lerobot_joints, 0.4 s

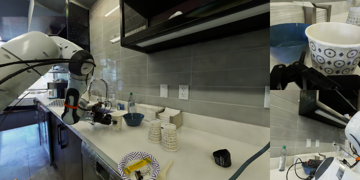R joints -4 42 46 -121 -108 77 -32, 592 148 65, 68 -71 -17, -72 -69 1, 83. Camera 118 -462 346, 73 68 -8, 68 -73 0
{"j1.pos": -4.2, "j2.pos": 41.8, "j3.pos": 45.8, "j4.pos": -121.1, "j5.pos": -108.4, "j6.pos": 77.4, "j7.pos": -32.1, "grip.pos": 100}

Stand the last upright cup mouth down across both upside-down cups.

{"j1.pos": -4.4, "j2.pos": 41.1, "j3.pos": 45.7, "j4.pos": -121.9, "j5.pos": -108.2, "j6.pos": 78.4, "j7.pos": -31.3, "grip.pos": 100}
